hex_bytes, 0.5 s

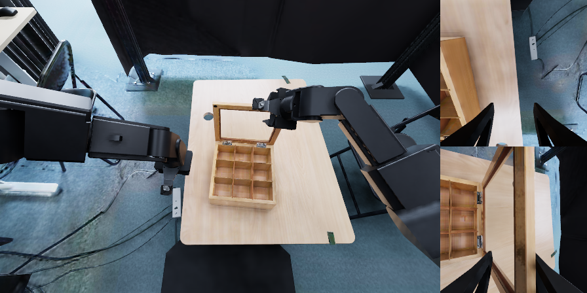R 135 457 378, -39 77 50, 7 -52 85, 46. L -140 598 252, 0 100 1, -100 0 9, 45. Base. Camera 735, -1 87 50, 100 1 0

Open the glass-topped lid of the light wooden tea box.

8A05386896D67FD78B8A6800800800800800800897800800800
